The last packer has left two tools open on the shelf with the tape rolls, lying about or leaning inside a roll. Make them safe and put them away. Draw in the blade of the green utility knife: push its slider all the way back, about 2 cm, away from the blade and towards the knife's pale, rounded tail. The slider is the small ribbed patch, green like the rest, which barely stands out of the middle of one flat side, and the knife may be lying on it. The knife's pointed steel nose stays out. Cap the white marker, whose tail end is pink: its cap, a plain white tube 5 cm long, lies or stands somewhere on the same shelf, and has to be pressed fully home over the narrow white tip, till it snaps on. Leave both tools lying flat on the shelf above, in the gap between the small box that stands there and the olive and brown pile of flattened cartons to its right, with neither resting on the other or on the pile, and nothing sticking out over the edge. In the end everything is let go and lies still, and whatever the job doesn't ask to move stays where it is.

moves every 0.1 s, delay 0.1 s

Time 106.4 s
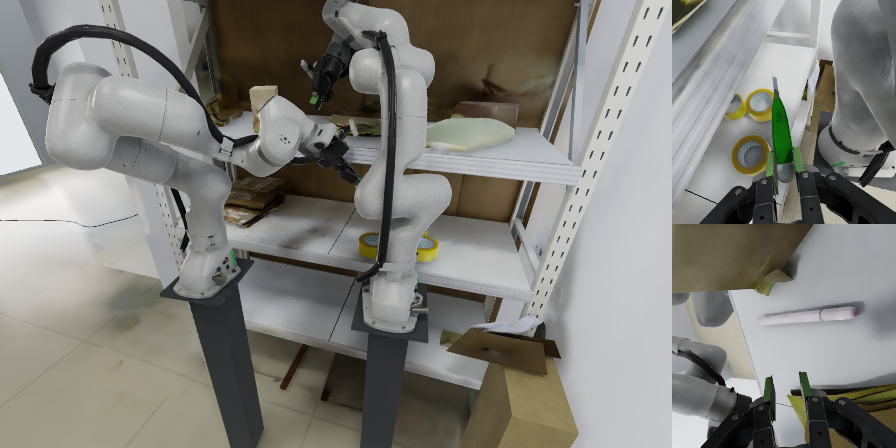C528 R480544554461577450541563566030e536511478 L520585476574565514514505401020e371533416

R502498500497510493500 L483475495499496497490e474532488
R502498500496511492500 L482474499499495497490
R501499501497509494500 L483476498499496498490
R501498501497509494500 L482478502498496498490
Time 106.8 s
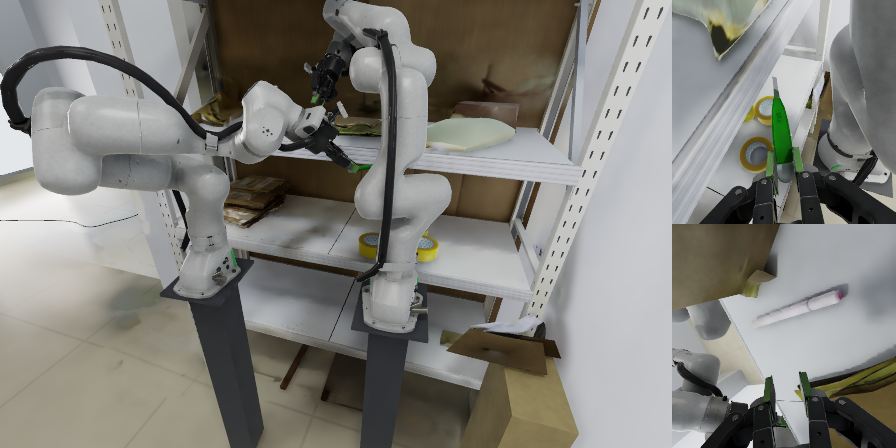C528 R481543553462579451555562556030e536510477 L513574476576562518520504402020e361544412

R501498501496511492500 L482475509498494497490
R501499501497509493500 L484477507499494498490e494531487
R500499501497509493500 L485481510499493499490e500529485
R500499502496511492500 L485481519499491499490
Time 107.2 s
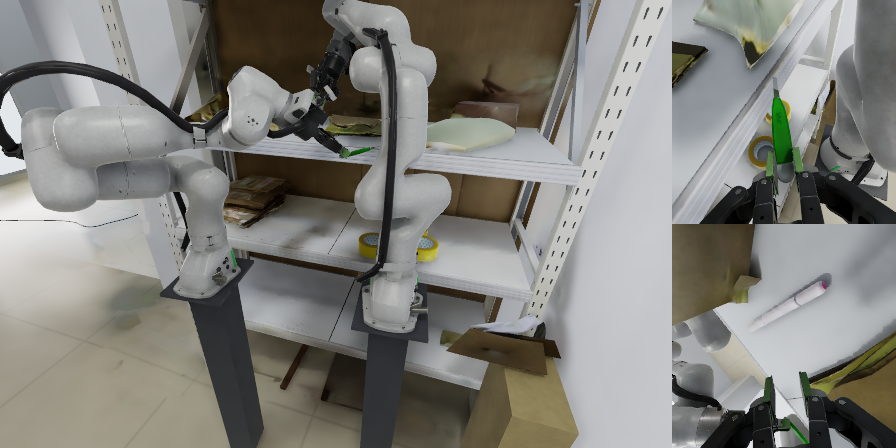C528 R482543553464580453569557544030e536510477 L507565480577559525529502404020e358552409

R499498502497509493500 L487482518498492499490
R499499503497508493500 L487485517498492500490
R499500503496510492500 L486486522498490501490
R499500503496509493500 L487489522498491501490
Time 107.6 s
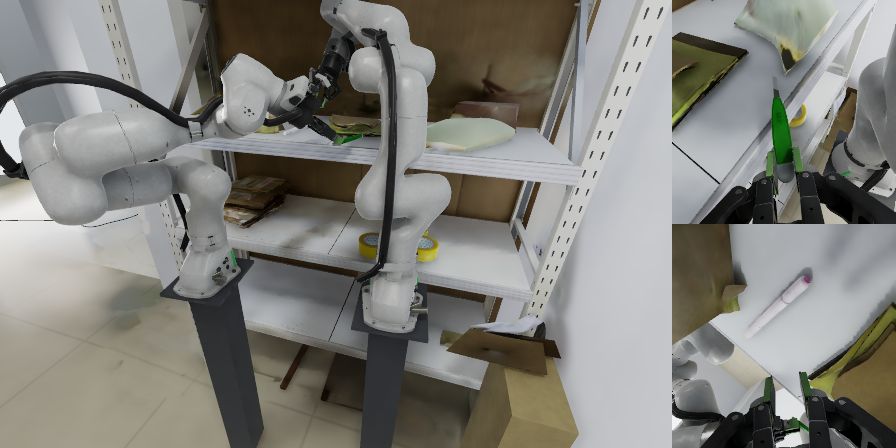C528 R482543554466582454581551530030e536511477 L501558490573559534542501409020e362557405

R499499502497509493500 L488489521498491501490
R498499502496510492500 L486490523498490501490
R498499502496508493500 L486491523498491501490
R498500503496508493500 L487492523498490501490
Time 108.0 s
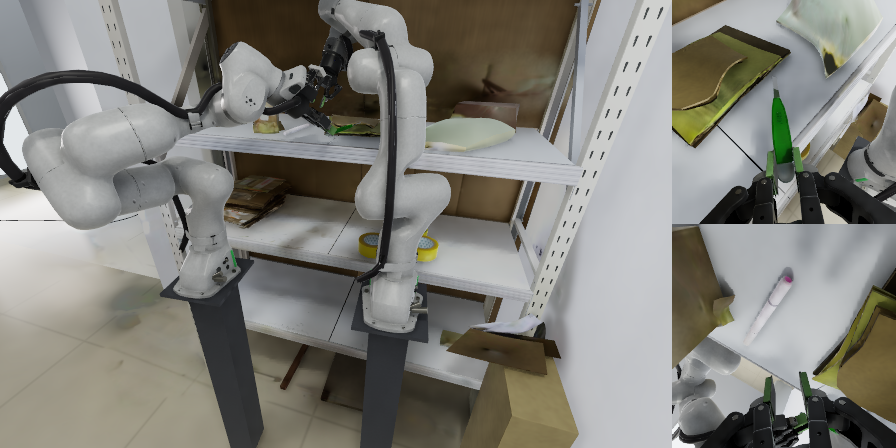C528 R481542554468583453589543516030e535512479 L496553501567561543554500416020e369558402

R499500504496510491500 L486493525497489501490
R498499502497509492500 L486494523498490502490e516496496
R497499502497508493500 L487494524498490502490
R498500502496510492500 L487495525497489501490
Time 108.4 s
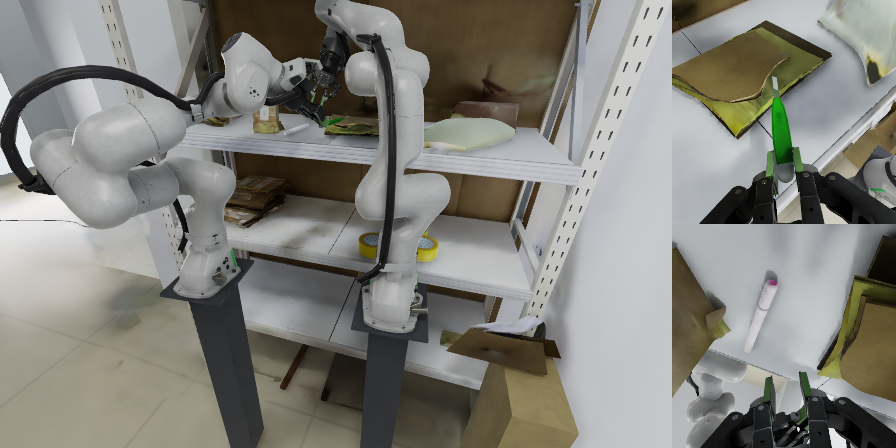C528 R481542555471584453594533501030e533513481 L490550512558563551567499425020e377557399

R499501502497509493500 L487496524497490501490
R498501502497509493500 L487497524497490502490
R498500502496510491500 L486499526497488503490
R497500502497508492500 L487499524497490502490
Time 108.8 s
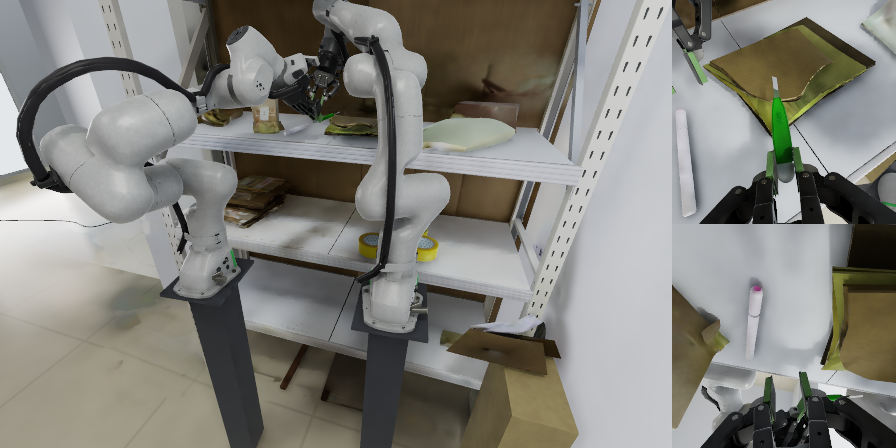C528 R481543555474584453597522486030e532514483 L484549524547566558578499438020e386554399

R497501503497508492500 L488501524497490502490
R498501501497510493500 L488504522497490502490
R499500501497509494500 L488505521497490502490
R498500501498505496500 L496502510498494501490
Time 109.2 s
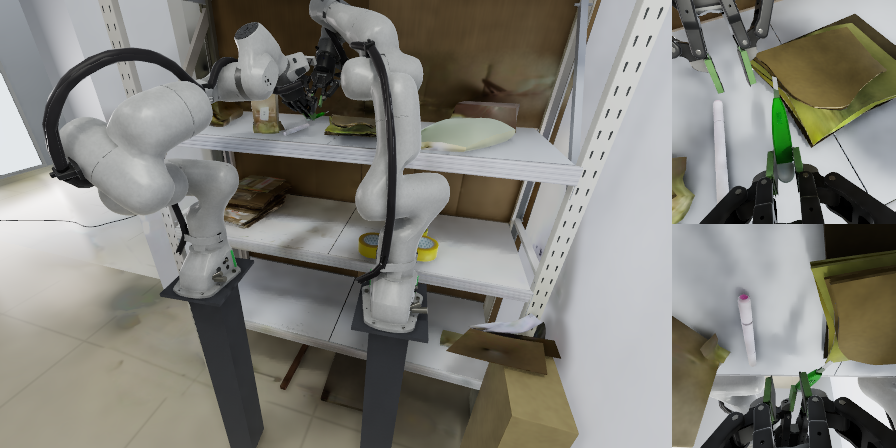C528 R480543556477585452596511472030e531516485 L478550535536570562587499450020e395550400

R498500501498503497500 L497504507498496501490e514500500
R498500501498504496500 L497506507498496501490
R499500501499505496500 L495506510498495501490
R498500501499504497500 L498504507498496501490
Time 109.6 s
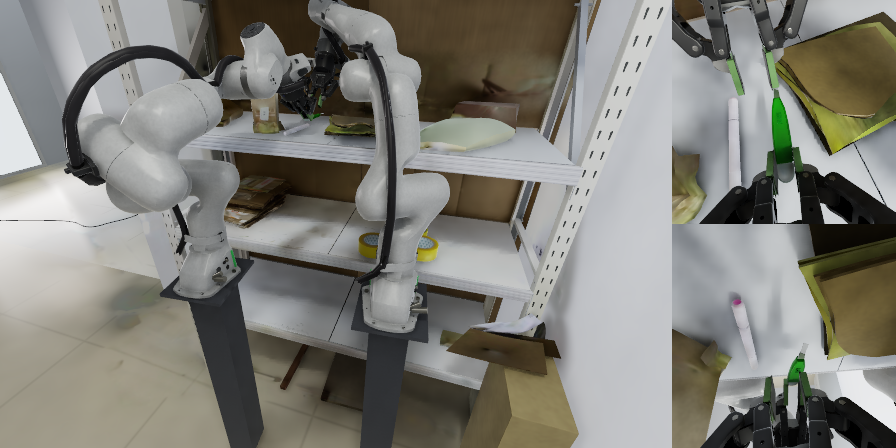C528 R480543556478585451594505467030e530517486 L476552540531572563590500456020e401549400

R499500501499503498500 L499503503498497500490
R499500501499502498500 L498504504498497500490
R498500501499502498500 L499504504498497501490
R498500501499502498500 L499504504
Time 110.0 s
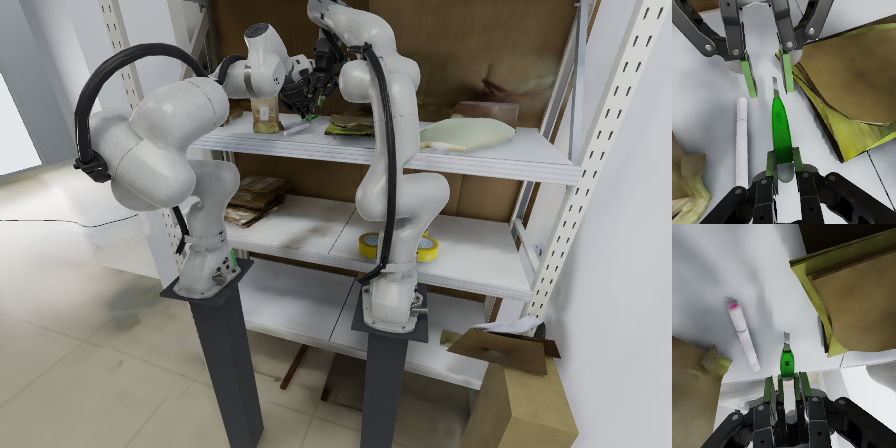C528 R480544556479585451593502463030e529517487 L474553542527573563591500460020e405548401

R499501501499502498500 L499503503499498500490
R499500501 L499503501
hold
L502501498
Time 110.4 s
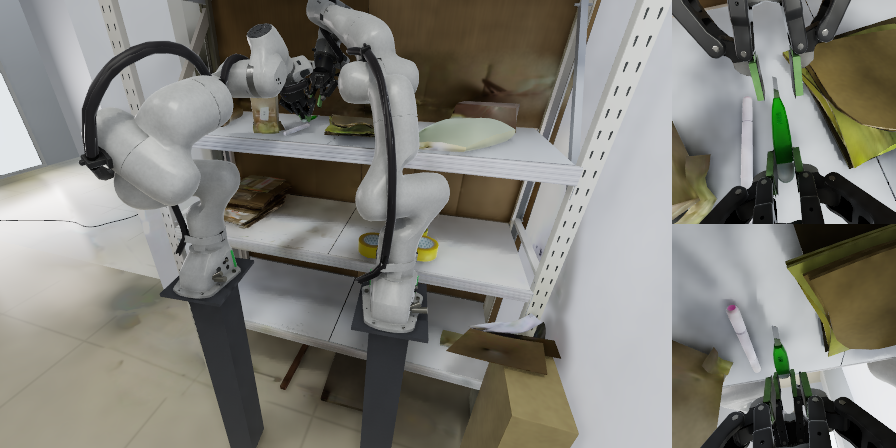C528 R479544556480585451592500462030e529518488 L474553544526574563592501461020e406547402

L502501498
L502501498
L501501498
hold
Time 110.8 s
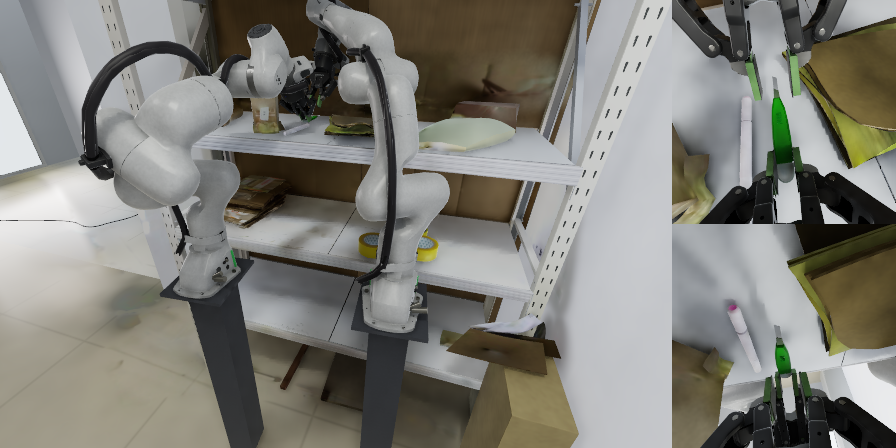C528 R479544556480585451592500462030e529518487 L474553543526574562592500461020e406547402

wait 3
R499510497 L500509500
R498518496 L500516500
R498522495 L500519500
R500512497 L500509500
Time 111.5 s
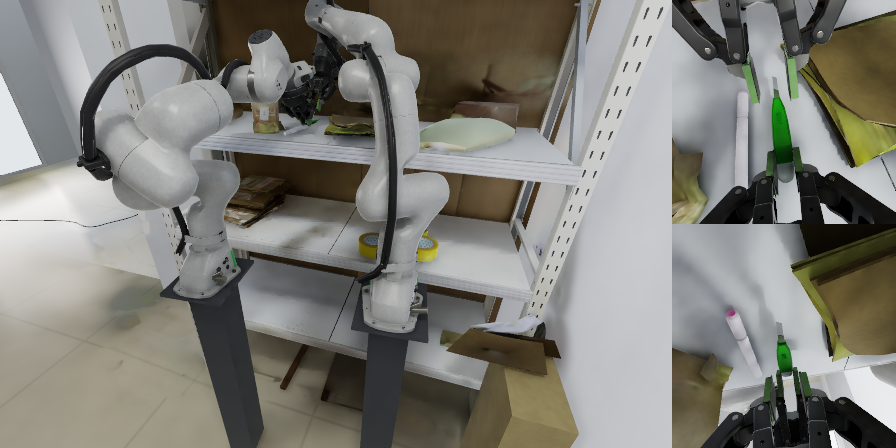C528 R478549555480584450592499462030e529516485 L474559543526574562592500461020e405548401

R500508498 L501506500
R500509498 L501505501
R499511497 L500508501e505504498
R500509497 L500506500e504505498
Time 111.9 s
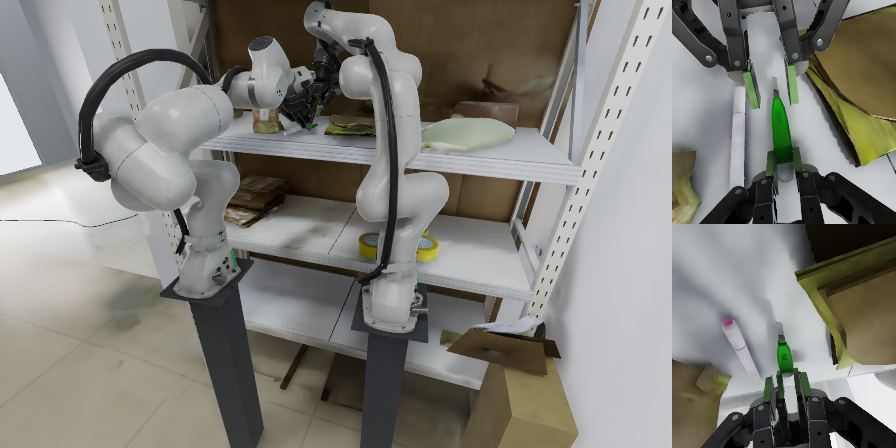C528 R478553554480584450592500462030e530514482 L474561543526574562592500461020e405549401

R500507498 L500505500
R500508498 L500505501
R500509498 L500505501
R500507498 L500504501
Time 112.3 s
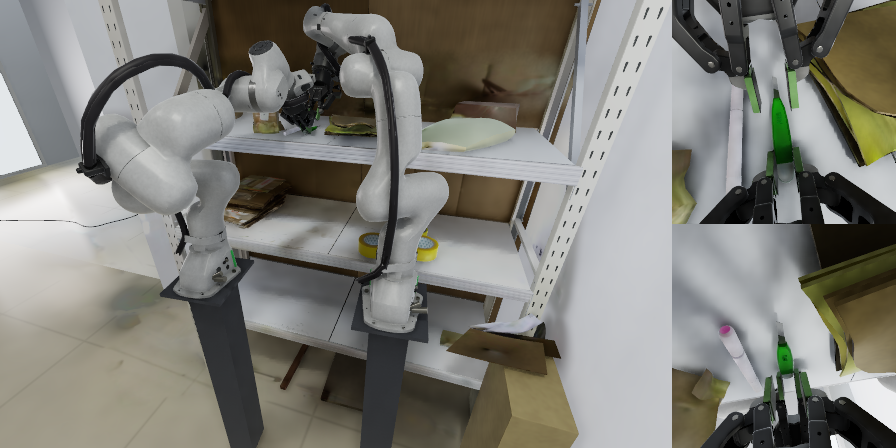C528 R478556554480584450592500462030e530513480 L474563543526574562592500461020e405550400

R500503499 L501502500
hold
hold
hold
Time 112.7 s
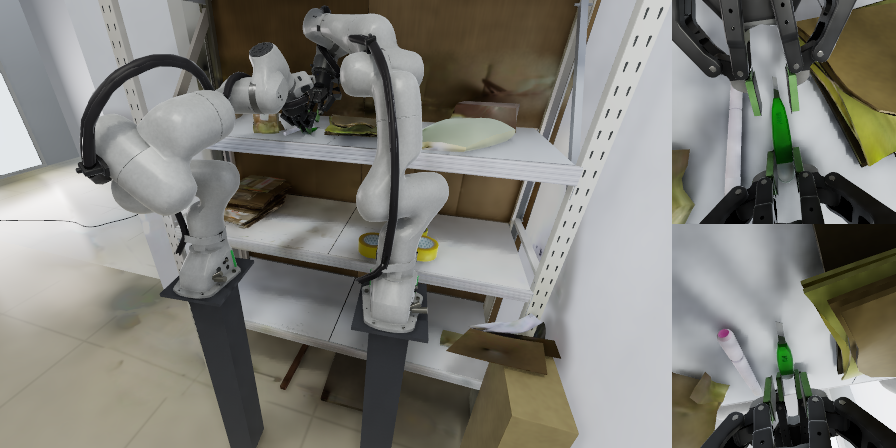C528 R478556554480584451592500462030e530513480 L474564543526574562592500461020e405551400

L500502500
L500504500
L500504500
L500504500
L500504500
L500504500
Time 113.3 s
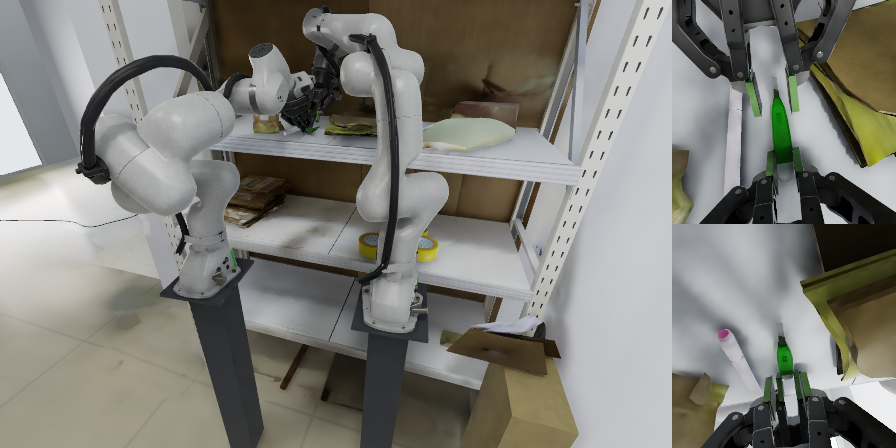C528 R478556554480585451592500462030e530513479 L474564543527573563592500461020e405551400

L500504500
L500504500
L500504500
L500504500
R501507502500500500470 L500504500
R502514503500501500470 L500504500
R501513502500501500472 L500504500
R500507500500500500482 L500504500
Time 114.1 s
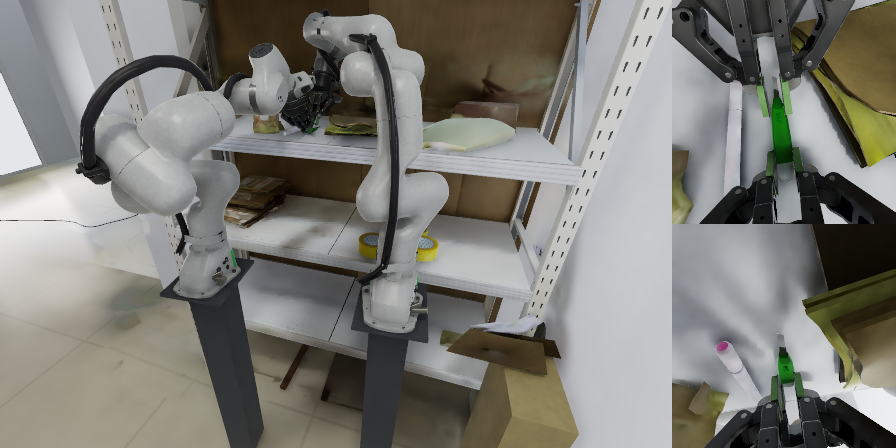C528 R478561554479584451592500461008e530512479 L474564543527573563592500461020e405551400

R500503500501500500492 L500504500
R500507500 L500504500
R500510499 L500504500
R500510499 L500504500
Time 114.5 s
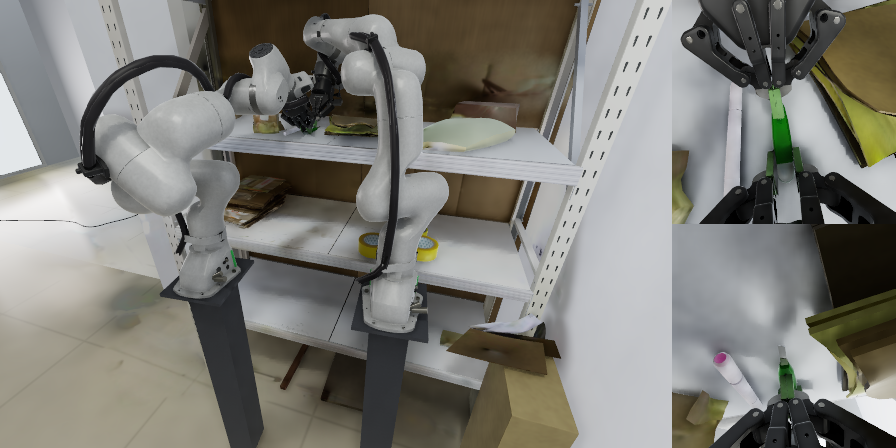C528 R478562554479585452592500461000e531512478 L474564543527573563592500461020e405551400

R499511498 L500504500
R498514496 L500504500
R496514492 L500504500
R495514488 L499504500
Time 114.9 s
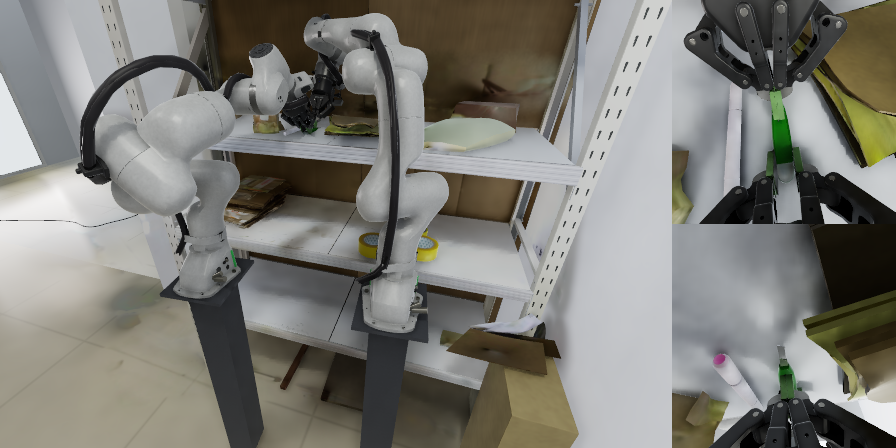C528 R478563554478586454592502460000e532511476 L474564543527573563592500461020e405551400

R493514484497498499500 L500504500
R492514483497498499500 L500504500
R493514484497499499500 L500504500
R494514486497500498500 L500504500
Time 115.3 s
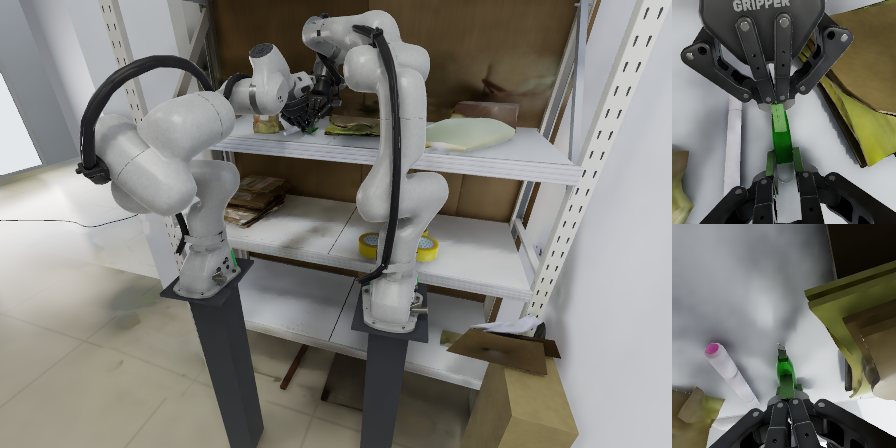C528 R476563550478586453592502461000e532509473 L474564543527573563592500461020e405551400

R494514488497499498500 L500504500
R495514488497499499500 L500504500
R494514487497499499500 L500504500
R493514484497499499500 L500504500
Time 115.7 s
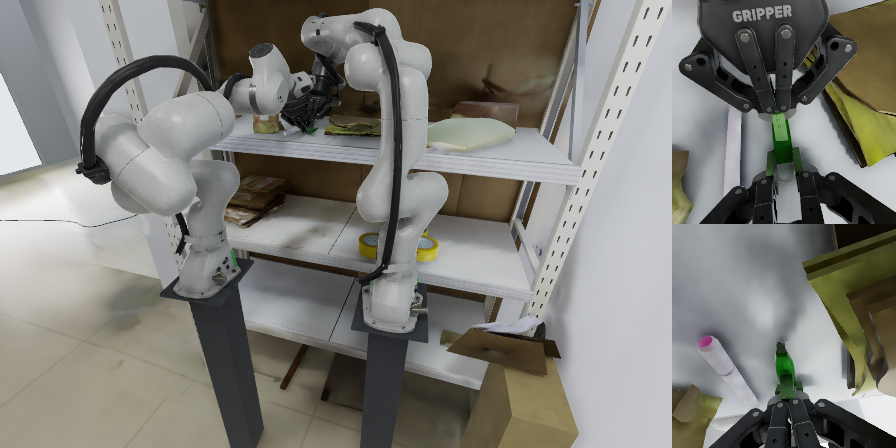C528 R476563549478586454592503460000e533508471 L474564543527573563592500461020e405551400

R493513484496498499500 L500504500
R493514485495498499500 L500504500
R493513485495498499500 L500504501
R493513486495498499500 L500504501
